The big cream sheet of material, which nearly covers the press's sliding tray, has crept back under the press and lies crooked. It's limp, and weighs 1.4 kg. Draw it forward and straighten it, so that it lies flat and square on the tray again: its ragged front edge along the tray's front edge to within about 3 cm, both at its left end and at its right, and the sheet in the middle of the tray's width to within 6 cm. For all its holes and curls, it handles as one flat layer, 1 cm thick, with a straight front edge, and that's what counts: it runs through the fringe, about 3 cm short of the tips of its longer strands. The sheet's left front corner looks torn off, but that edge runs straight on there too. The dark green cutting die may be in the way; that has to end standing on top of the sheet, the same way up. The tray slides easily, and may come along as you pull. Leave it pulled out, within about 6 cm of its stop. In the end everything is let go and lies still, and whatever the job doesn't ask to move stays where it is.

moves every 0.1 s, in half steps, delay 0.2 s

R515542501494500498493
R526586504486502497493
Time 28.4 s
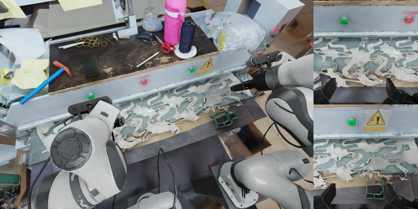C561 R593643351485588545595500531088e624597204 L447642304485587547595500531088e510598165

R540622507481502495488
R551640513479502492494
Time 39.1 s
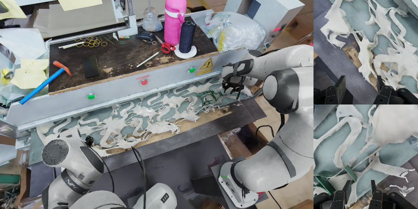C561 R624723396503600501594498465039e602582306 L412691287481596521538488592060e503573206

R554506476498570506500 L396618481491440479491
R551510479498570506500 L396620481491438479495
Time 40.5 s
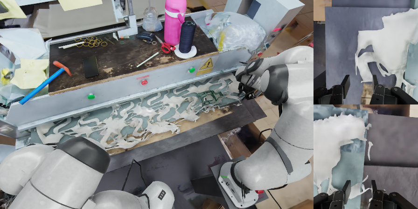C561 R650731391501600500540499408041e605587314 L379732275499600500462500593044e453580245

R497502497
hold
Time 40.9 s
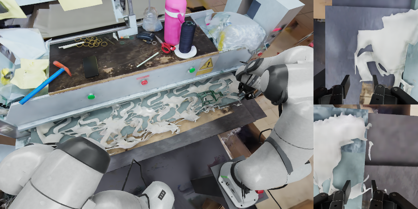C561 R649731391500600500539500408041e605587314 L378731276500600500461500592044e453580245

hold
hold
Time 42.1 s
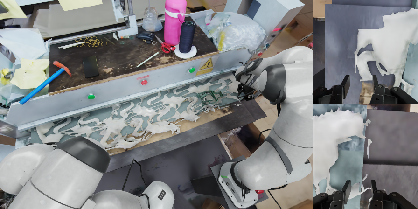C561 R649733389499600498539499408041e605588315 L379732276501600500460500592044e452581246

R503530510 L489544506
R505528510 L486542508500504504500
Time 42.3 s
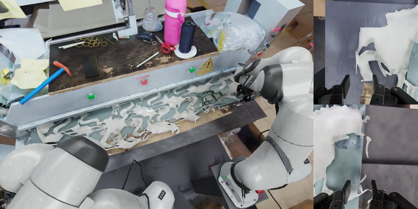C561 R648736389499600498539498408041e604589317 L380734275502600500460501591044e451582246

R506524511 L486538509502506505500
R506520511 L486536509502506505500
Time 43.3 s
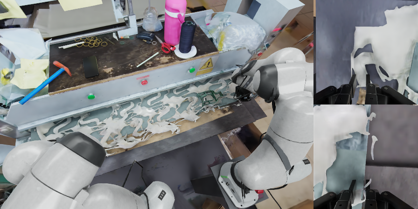C561 R647739390499600499540499408016e604592319 L379739277500600500459500591016e448584249

R507514498503502499490 L496528494499506502491
R507512498503500497490 L496528494499504502491
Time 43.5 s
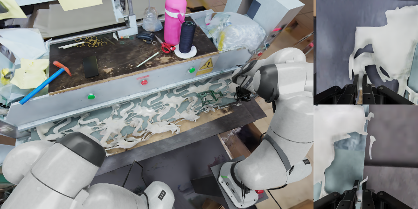C561 R648740390499600499540499408010e604592319 L379739277500600500459500591010e448584249

R507512498501500496490 L496528494499504502491
R507512498 L496528494
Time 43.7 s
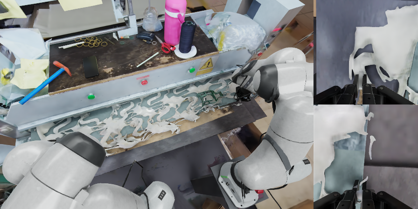C561 R648740390499600499540499408010e604591319 L379739277500600500459500591010e448584249

R507512498 L496528494
R507512498 L496528494
R507512498 L496528494
R507512498 L496528494
R507512498 L496526494
R507512498 L496526494
R507510498 L496526494
R500500500500500500490 L500500500500500500491
hold
R500498500 L500498500
R499496497 L503496499
R499494497
R499492497
R500490496
R498490495
R498490495
R498490495
R498490495
R498490495
R498490495
R498490495
R498490495
R498490495
R498490495
R503490480 L506496483
R510490463 L512496468
R518490436 L521496440
R527490408 L532498412
R526490409 L531498413
R526480394 L524488409
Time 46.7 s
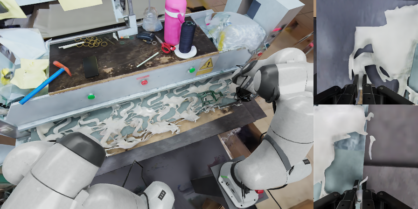C561 R648739389499600499540500408010e604591318 L379739276500600500460500592010e448584249

R522468386497502501490 L517480412500502500491
R518468376499504502490 L507480415500504500491
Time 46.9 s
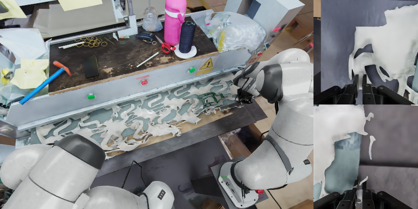C561 R649739385500600499540500408010e605589317 L381739271501600500460500592010e449583247

R514470368 L500480416501506503491
R509476394 L497482435
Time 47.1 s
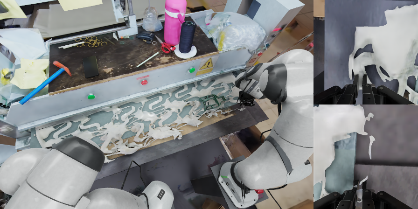C561 R651739379499600499539499408010e606587314 L382739267501600500460501592010e449582245

R505482393500502500490 L494484438501506503491
R502484389500502500490 L490484436500506504491
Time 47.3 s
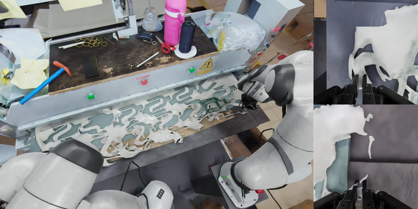C561 R652738372499600499538500407010e607584310 L382738262502600500461501592010e450581244

R499488408 L489484451500506504491
R500488399500502500490 L487484444500506504491
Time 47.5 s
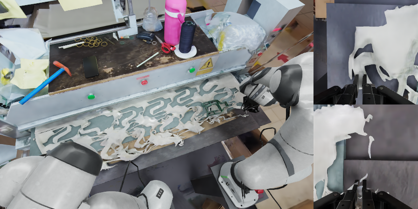C561 R653737367499600500537500407010e608582307 L382738259502600500462501592010e450581242

R500488393500502500490 L489486438500506504491
R499490408 L492488443500506504491
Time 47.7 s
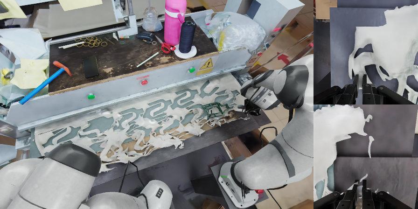C561 R654737362500600500536500407010e609581305 L382738257502600500463501593010e450581242

R500490399500502500490 L492488437500506504491
R500490399 L490486436500506504491
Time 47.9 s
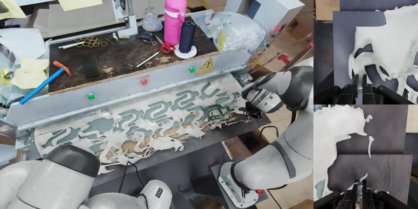C561 R654737356500600500535500406010e610579302 L381738254502600500464501593010e449581241

R497492413 L492486443500504504491
R496492415501502503490 L492486443500504504491
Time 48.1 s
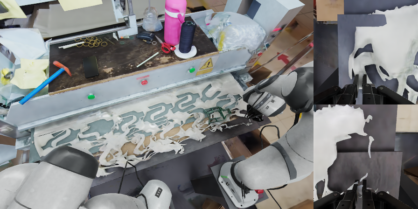C561 R655736351500600500534499406010e611578299 L381738252502600500465501594010e449581240

R495494423 L492488448500504504491
R496496428 L491488450500504504491
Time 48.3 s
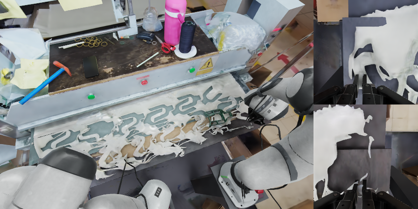C561 R655736346501600499534499406010e612577296 L380738249502600500466501594010e449581239

R496496432500502500490 L493488452500504504491
R495496440 L493488457500504504491
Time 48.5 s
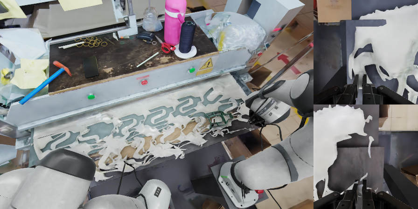C561 R655736342500600500533499406010e613576294 L380738247502600500466501594010e449581238

R494498448 L494490459500504504491
R492498454 L493490463
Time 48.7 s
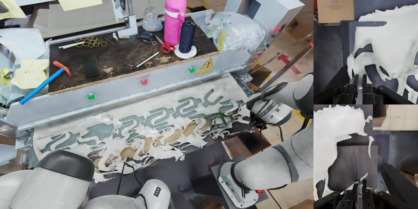C561 R656736339501600499533499405010e614575292 L380738245502600500467501594010e448581238

R492500460 L494490466
R492500460 L494490466
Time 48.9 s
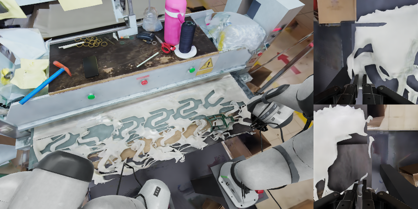C561 R656736336501600499532499405010e614574291 L379738244502600500467501594009e448581237

R492500460 L494492466
R491500462 L494492466
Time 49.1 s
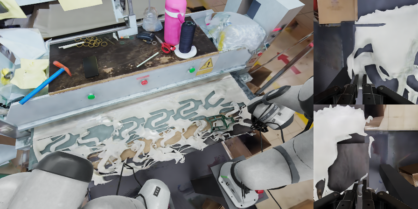C561 R656736335501600499532499405010e615574290 L379738243502600500467501595009e448581237

R491500467 L495492468
R492500471 L494492470
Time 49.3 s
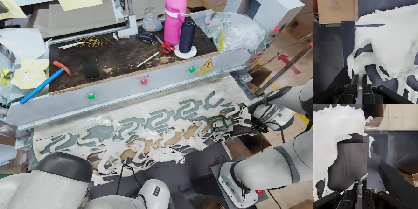C561 R656736334501600499532499405010e615574289 L379738243502600500468501595009e448581237

R492500477 L496492473
R491500479 L495492474
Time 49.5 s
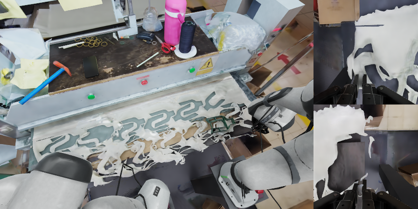C561 R656736333501600500532499405010e615574288 L379738242502600500468501595009e448581237

R491500479 L495492474
R491500479 L494492476
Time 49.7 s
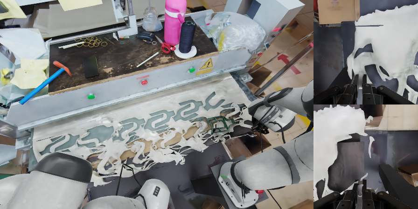C561 R656736333501600500532499405010e615574288 L379738242502600500468501595009e448581237

R490500481 L495490479
R490500488 L495490481
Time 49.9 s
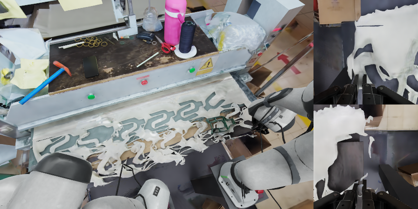C561 R656736332501600499532499405010e616574288 L379738241502600500468501595009e448581236

R490500492 L497492486
R491500496 L496492488
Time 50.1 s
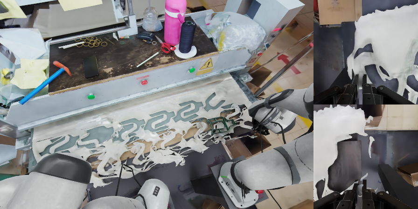C561 R656736331501600500532499405010e616573287 L379738240502600500468501595009e448581236

R492500499 L497492490
R491500501 L497494492
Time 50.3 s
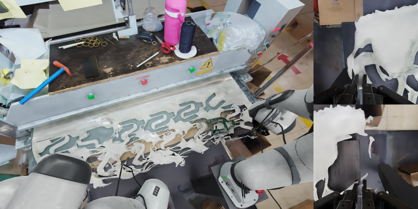C561 R656736330501600500532499405010e616573286 L379738240502600500468501595009e448581236

R491500501 L497494492
R491500501 L497496492
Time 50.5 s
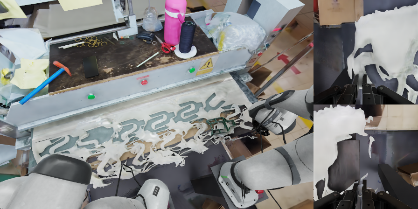C561 R656736330501600500532499405010e616573286 L379738240501600500468501595009e448580236

R491500501 L497496492
R491500501501502503524 L497496492501500503525
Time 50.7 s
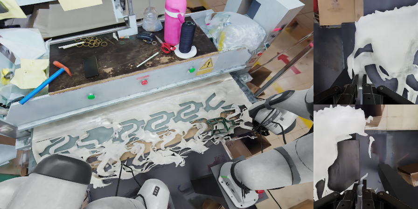C561 R656736330501600500532499405010e616573286 L379738240501600500468501595009e448580236

R491500501501502503524 L498496493501500503525
R491500501501502503524 L498496493501500503524
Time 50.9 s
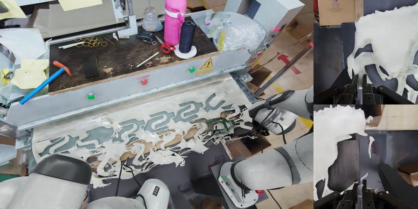C561 R656736330501600500532499405010e616573286 L379738240501600500468501595010e448580236

R498498510502502501516 L503496503500502500514
R504494517502500501508 L505496515
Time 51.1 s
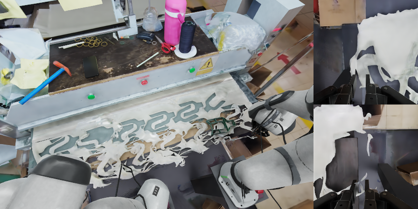C561 R655737328500600499532499405022e616573286 L378738238500600500467500595025e448580235

R506494517 L505498519
R509496514 L506500517
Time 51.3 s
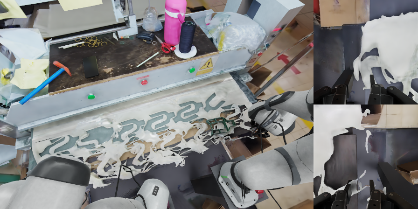C561 R654737328500600499532499405034e616573285 L378737236500600500467500594034e448580235

R507498509 L505500515
R505500504 L503500510
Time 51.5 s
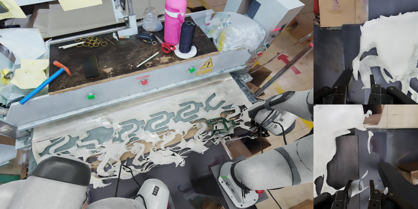C561 R654736329500600500532500405034e616573285 L378737237500600500468500595034e449580235

R504502500 L503500503
R503504497
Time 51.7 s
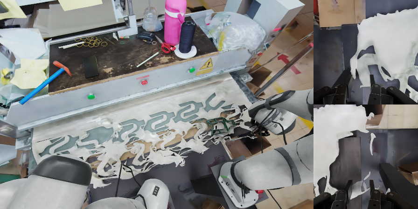C561 R655736330500600500531500405034e616573285 L378737238500600500469500595034e449580235

R504504495
R504478495498500499526 L501474498500498500526
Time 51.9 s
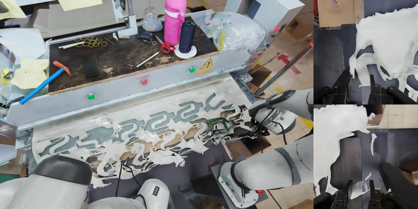C561 R655736330500600500531500405034e616573285 L378737239500600500469500595034e449580235

R506452496499500497526 L501448498500498500526
R513410499501502498540e548484313 L491408495501498498540
